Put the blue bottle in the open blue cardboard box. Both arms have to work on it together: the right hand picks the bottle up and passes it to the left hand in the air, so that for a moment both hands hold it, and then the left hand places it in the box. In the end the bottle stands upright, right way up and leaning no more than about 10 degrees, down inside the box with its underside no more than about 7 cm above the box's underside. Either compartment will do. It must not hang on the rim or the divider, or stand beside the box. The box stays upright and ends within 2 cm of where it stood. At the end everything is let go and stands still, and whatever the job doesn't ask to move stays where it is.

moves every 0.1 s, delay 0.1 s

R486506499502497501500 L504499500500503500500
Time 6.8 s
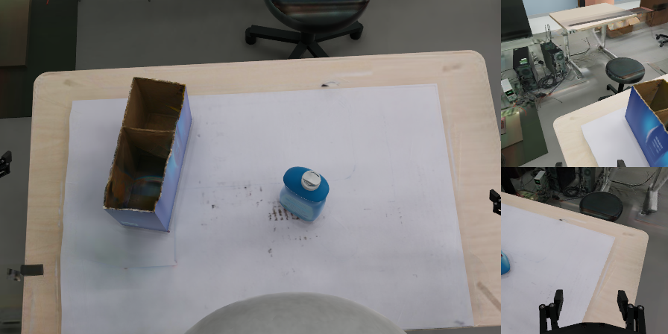C571 R607735325464555575591502542070e604710201 L393729340528556578594502465070e398708216

R471512498504493503500 L507497500499506500500
R458520496504491505500 L510495500498508501500
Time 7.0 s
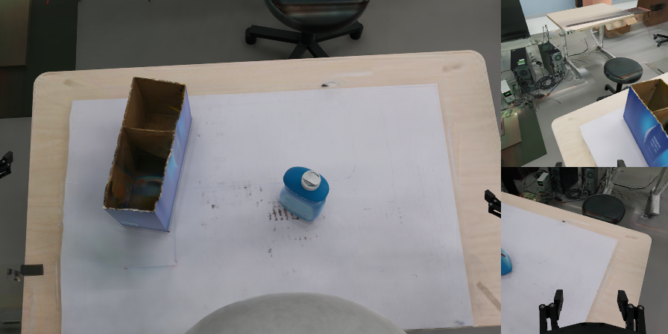C571 R604736325461553575589502545070e603710201 L394729340530556577593502462070e398707216

R452523495505489506500 L512494500498510501500
R449523495506488506500 L514494500498512501500
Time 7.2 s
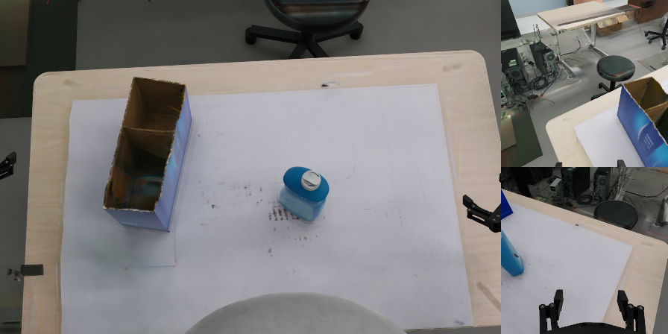C571 R595740324453549574585503552070e601712200 L396728340535558574590502456070e395705217

R449523495506489506500 L513494500498512501500
R449523496506489506500 L513493500498512501500
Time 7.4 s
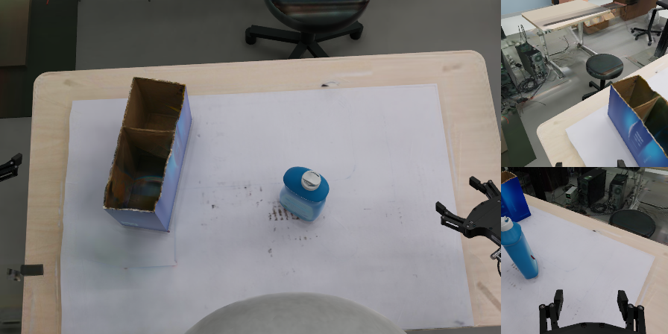C571 R584744323445544572580503559070e598714200 L399727340541559570586502449070e393703219

R448523496506488506500 L514494500498512501500
R449522496506488506500 L514493500499511501500
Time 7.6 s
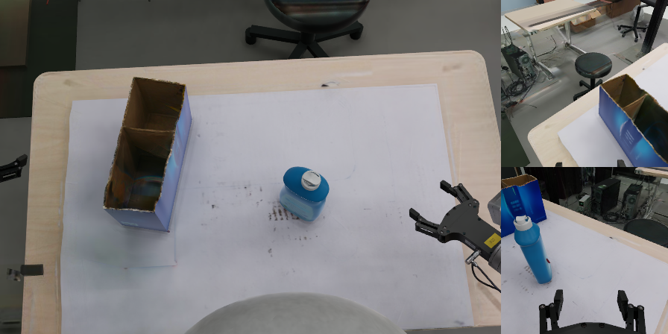C571 R574749322438538569575503566070e595716200 L403725339547560565581501441070e391700221

R449522496505489506500 L514493500499511501500e484476509
R449522497505489506500 L513494500498511501500e483473510
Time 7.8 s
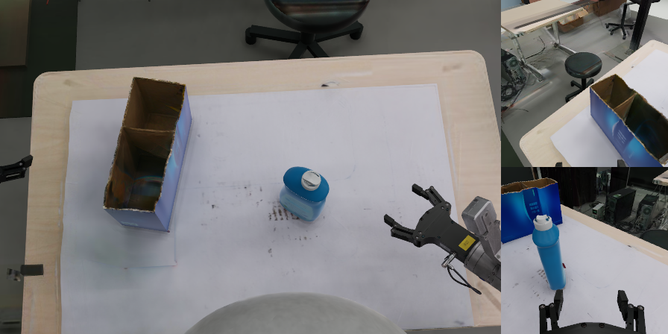C571 R563754322431532564569502573070e593718202 L406724339552560561576501434070e388697223

R448521497506488506500 L508496499497510503500
R457517498505490505500 L508496500498509501500
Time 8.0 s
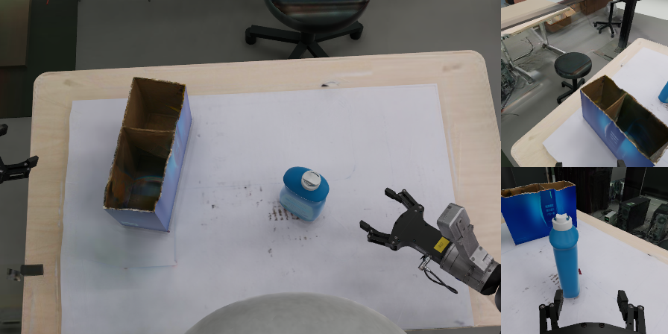C571 R553758321424527560562502578070e591720205 L409723339556562555570501429070e385692225

R465513499504493504500 L506496501499507501500
R482507500502496502500 L503498501e494487503
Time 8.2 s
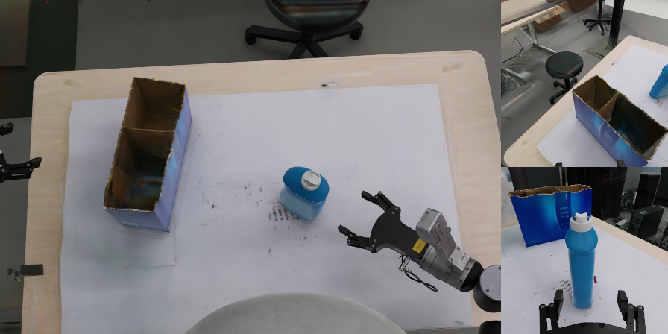C571 R544762320420523555557501582070e589723208 L411722339559563551566500425070e384690228

R494502500 Le494489499
L497501499
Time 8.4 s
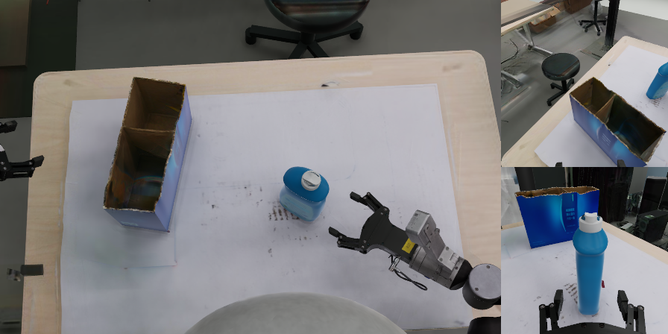C571 R541763320418521554555501584070e588723210 L411722339560563550564500423070e383688229

hold
hold
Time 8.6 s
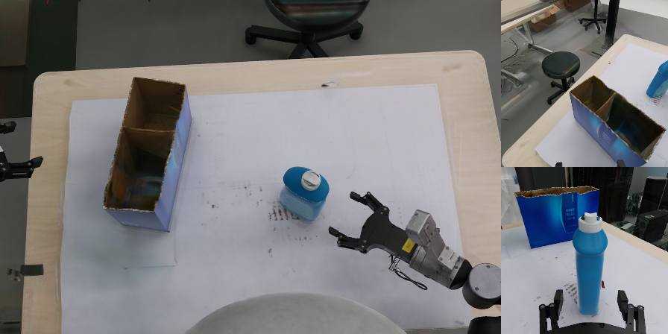C571 R541763320418521554555501584070e588724210 L411722339559563550564500423070e383687229

hold
hold
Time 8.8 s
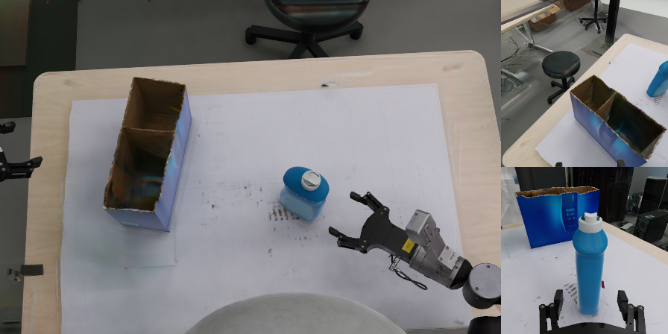C571 R541763320418521553555501584070e587724210 L411722339559563550564500423070e383687229

R488503507501501500500
R476506513
R470505516
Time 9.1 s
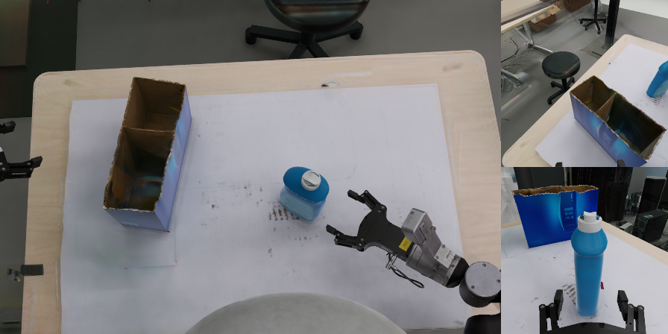C571 R539764322419521554555500583070e586724211 L411722339559563550564500423070e383687229

R473505517
R474505516
